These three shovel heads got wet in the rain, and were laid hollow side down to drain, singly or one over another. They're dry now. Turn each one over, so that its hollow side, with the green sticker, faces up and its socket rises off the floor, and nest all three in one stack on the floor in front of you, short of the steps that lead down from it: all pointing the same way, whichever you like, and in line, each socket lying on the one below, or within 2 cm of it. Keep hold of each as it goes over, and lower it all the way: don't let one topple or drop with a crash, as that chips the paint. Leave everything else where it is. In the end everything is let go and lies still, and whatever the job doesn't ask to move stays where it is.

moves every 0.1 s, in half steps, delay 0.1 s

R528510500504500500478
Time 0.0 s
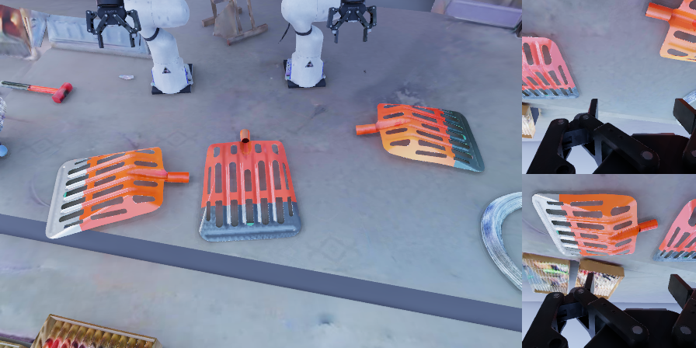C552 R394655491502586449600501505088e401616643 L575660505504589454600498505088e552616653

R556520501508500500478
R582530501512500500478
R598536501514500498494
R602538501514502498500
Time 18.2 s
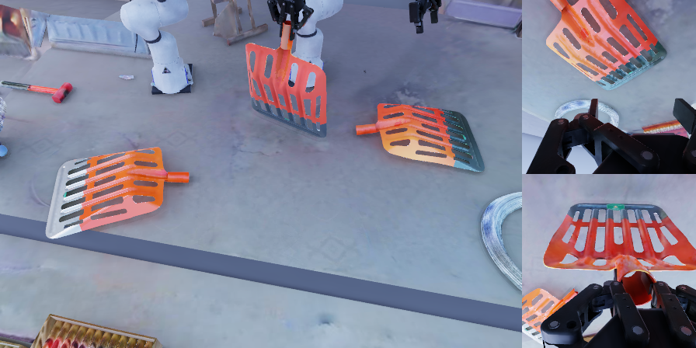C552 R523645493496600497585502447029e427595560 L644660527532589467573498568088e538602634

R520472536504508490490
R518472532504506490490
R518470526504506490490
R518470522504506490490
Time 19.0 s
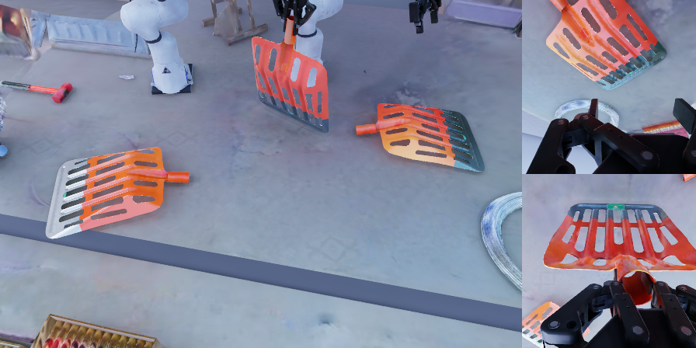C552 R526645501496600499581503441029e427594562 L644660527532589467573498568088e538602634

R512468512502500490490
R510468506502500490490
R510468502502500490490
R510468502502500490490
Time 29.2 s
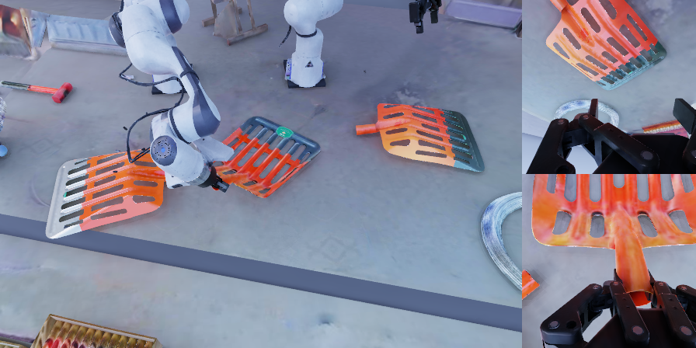C552 R471733422528588538580499441033e417641507 L644660527532589467573498568088e538602634

R506506502502498500537
R500506500502498502530
R478464484500506506516
R458420469498512510500
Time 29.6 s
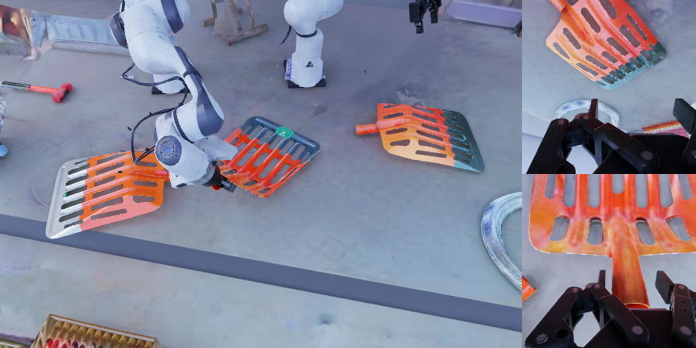C552 R473732423528588539581500442066e417640507 L644660527532589467573498568088e538602634

R438386467494524520500
R426366473490536528500
R408374501488542534500
R394392529488546538500
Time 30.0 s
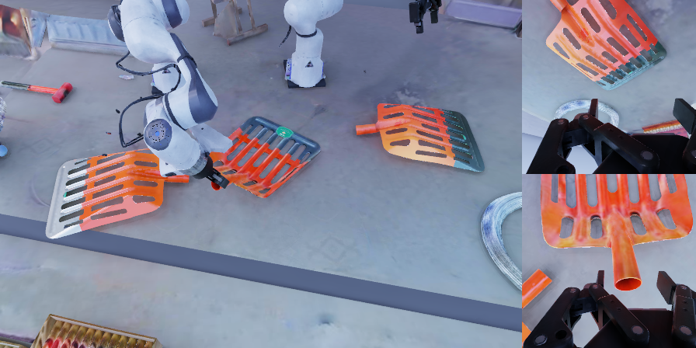C552 R466713418525592530571504430066e416630512 L644660527532589467573498568088e538602634

R385434553488544536500
R383470568486542534500
R389496573488536532500
R395518577486534530500
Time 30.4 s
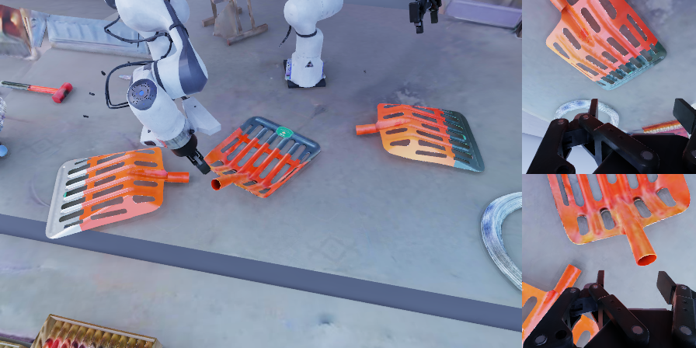C552 R455706423519596522557507418066e414616522 L644660527532589467573498568088e538602634

R401530577486534530500
R409536573484534528500
R415544569484534526500
R421550563482534524500
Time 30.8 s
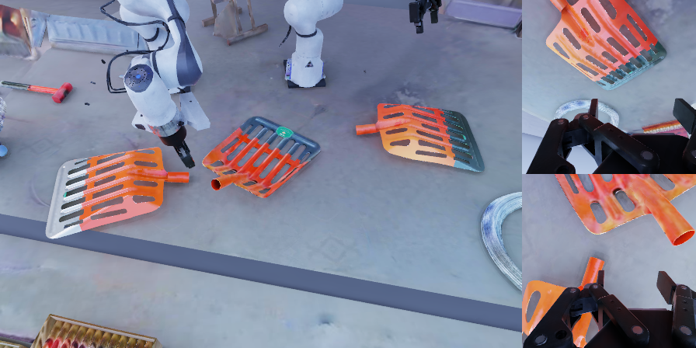C552 R444712433513598514542508409066e412605533 L644660527532589467573498568088e538602634

R427550557484532524500
R443534541486522518500
R456528529488518516500
R464524518488514514500
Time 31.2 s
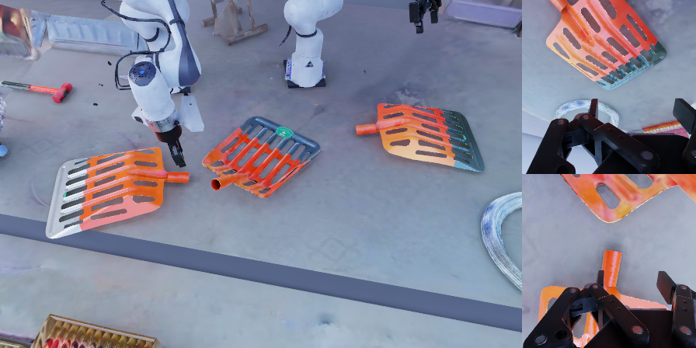C552 R437720440508599508529506404066e411601539 L644660527532589467573498568088e538602634

R466524512488514514500
R468522510490512512500
R472516508490510512500
R474510504492508510500
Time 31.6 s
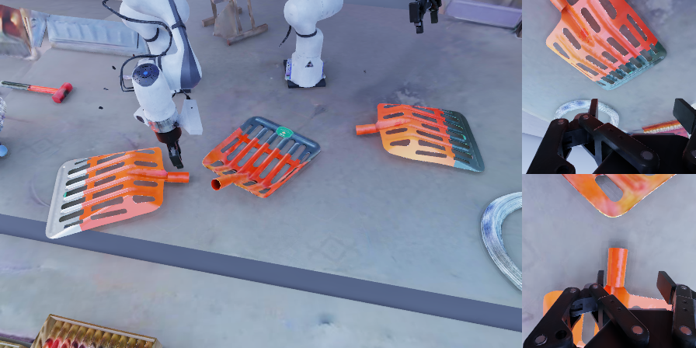C552 R435726442505600505523504403066e411600540 L644660527532589467573498568088e538602634

R476506502492508510500
R476504502492506510500
R476506502492506510500
R476506502492506510500
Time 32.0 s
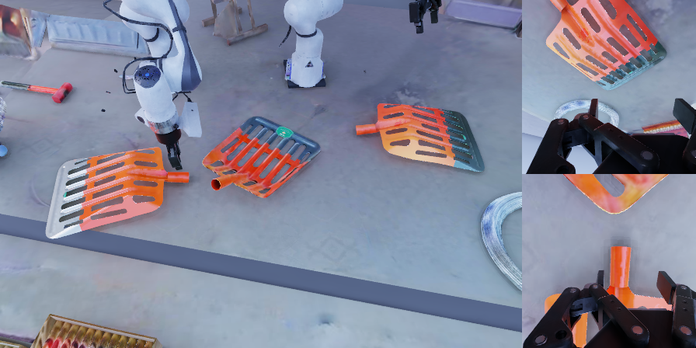C552 R434728443504600504520503402066e412600540 L644660527532589467573498568088e538602634

R480500500492504510500
R482494496492502508500
R484490496494502508500
R484488494494502508500
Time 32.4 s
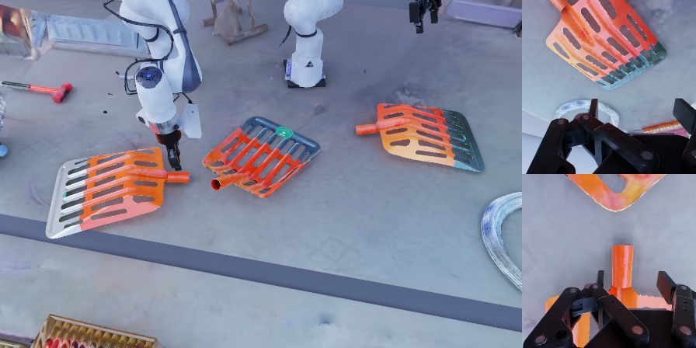C552 R433730443503600503519502402066e412600540 L644660527532589467573498568088e538602634

R484488494494502508500
R488490496494500506500
R492492500
R496496502
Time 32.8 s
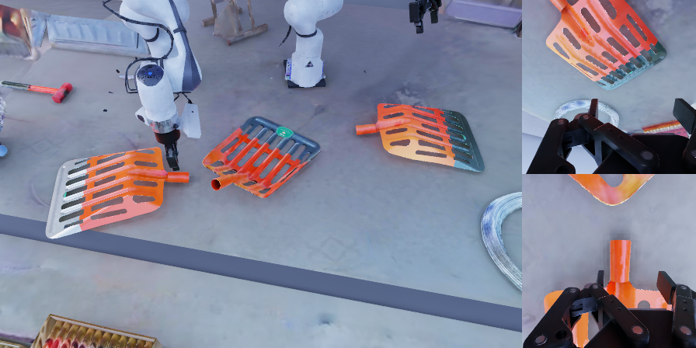C552 R432728442500600500518500402066e412600541 L644660527532589467573498568088e538602634

hold
hold
hold
hold
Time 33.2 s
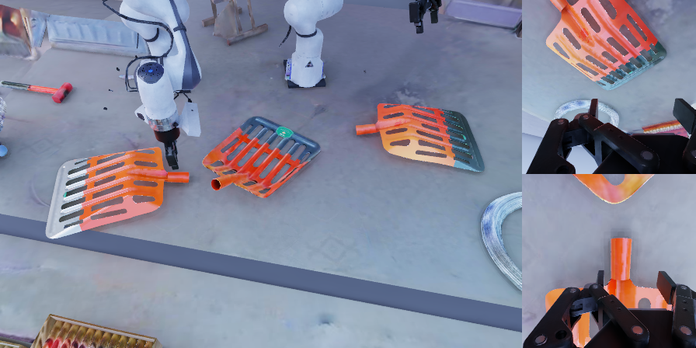C552 R431728443500600500518500402066e412599542 L644660527532589467573498568088e538602634

hold
R498532500
R494562502502502500500
R494572502
R496592500
R498594494
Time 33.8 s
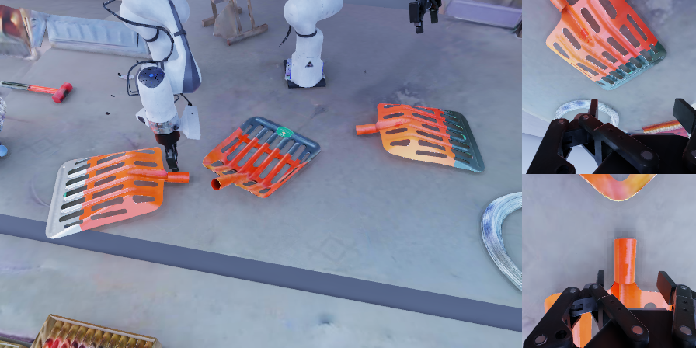C552 R430736444500600500518500402066e412602538 L644660527532589467573498568088e538602634

R500590492
R502566492
R502556490
R502546490
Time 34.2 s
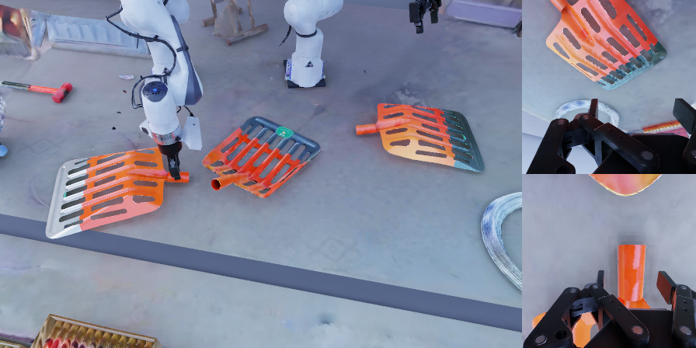C552 R430746445499600500518500402066e413605534 L644660527532589467573498568088e538602634

R502542488
R502540488
R502538488
R502536488
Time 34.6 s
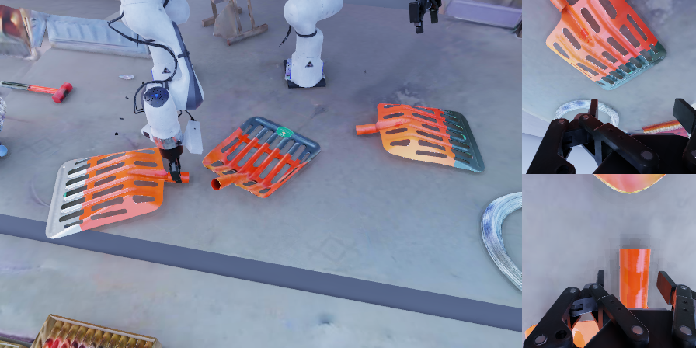C552 R430750445499600500518500402066e413607531 L644660527532589467573498568088e538602634

R504534488
R504534486
R504534486
R502528486
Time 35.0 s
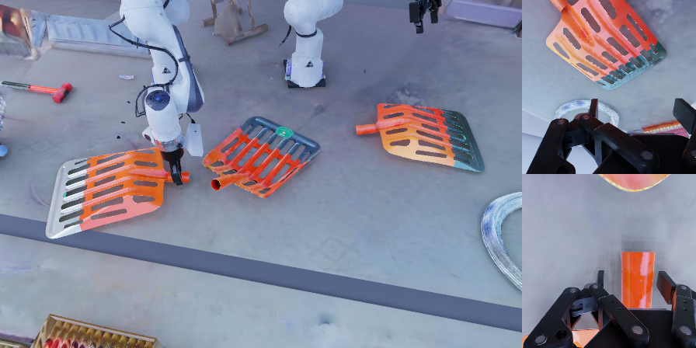C552 R430753445499600500518500402066e414608530 L644660527532589467573498568088e538602634

R502522486
R502516484
R504514484
R504512484
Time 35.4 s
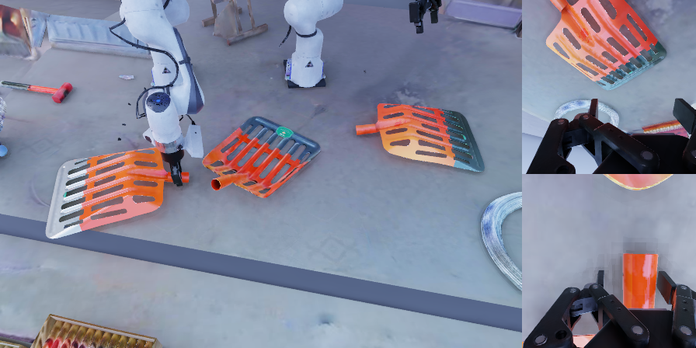C552 R430754445499600500518500402066e414609529 L644660527532589467573498568088e538602634

R504512486
R502510490
R502508494
hold
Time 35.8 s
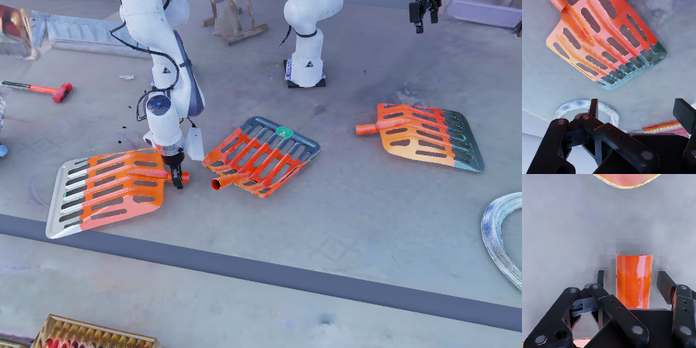C552 R430756443499600500518500402066e414610527 L644660527532589467573498568088e538602634

hold
R500496504
R500494506
R500494506
R500494506
R500494504
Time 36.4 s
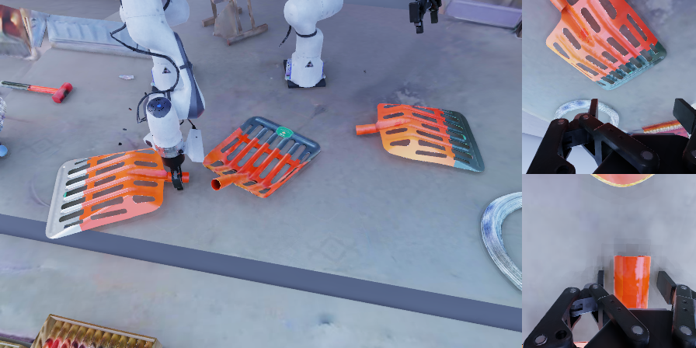C552 R430756443499600501517501402066e415611526 L644660527532589467573498568088e538602634

R500494504
R500494504
R500494504
R500494504
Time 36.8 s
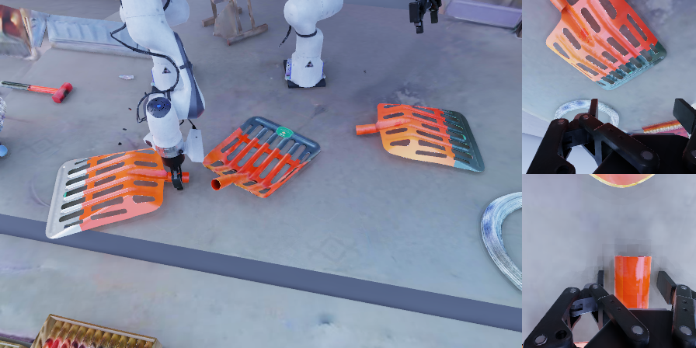C552 R430756443500600501517501401066e414611527 L644660527532589467573498568088e538602634

R500496504
R500498504
R500500504
R500502504
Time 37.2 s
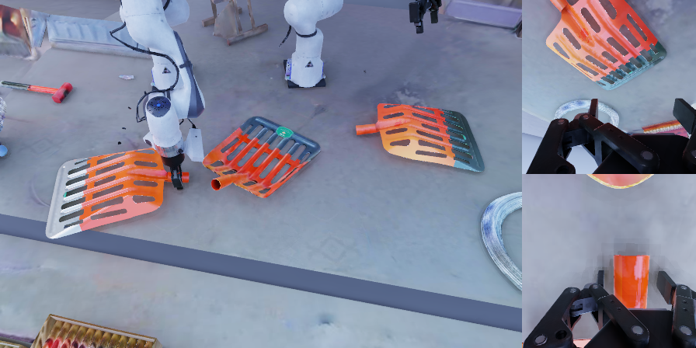C552 R430755443500600501517501401066e414611527 L644660527532589467573498568088e538602634

R500502504
R500502504
hold
hold
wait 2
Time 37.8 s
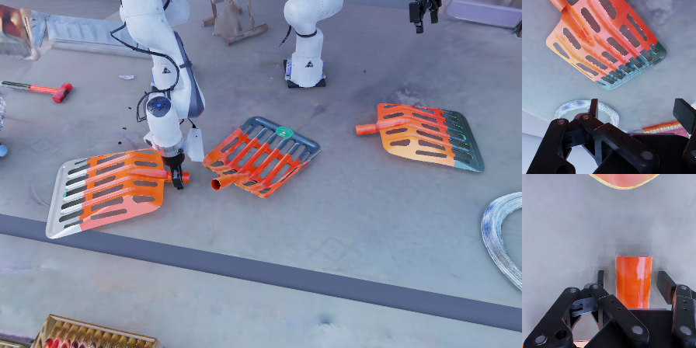C552 R430756444500600501517501401066e414610527 L644660527532589467573498568088e538602634

hold
R500498500498500498460 L500500500500498500478
R500498500498500498460 L500498500500498500478
R504470500498500498460 L494504496500496502478
R506440500498500500460 L488510492500494504495
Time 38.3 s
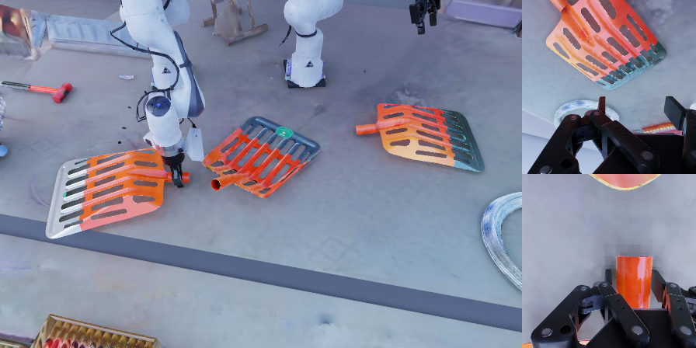C552 R431755443500600500517500401033e414609528 L644660527532589467573498568066e539602633

R510418504500500500467 L482516490500492506500
R512420502500500500471 L482516488500492504500
R512406502500500500471 L478518486502492506500
R514396502498500500471 L476518484500492506500
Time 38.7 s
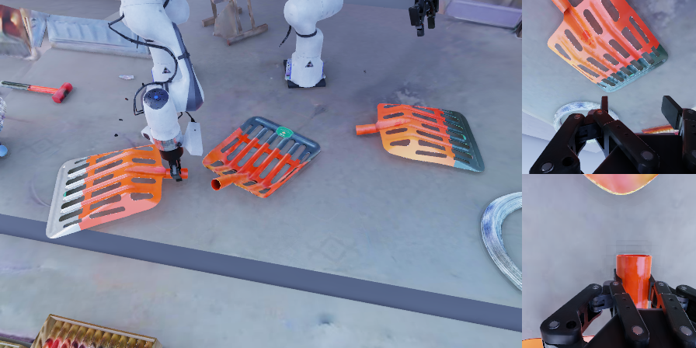C552 R431746444500600501517501401029e413606532 L643662527531590468572499569066e539601633

R514388500 L474518484500490506500
R512404500 L478516488500492504500
R508402498 L478516488502490504500
R504400498 L478518486502490506500
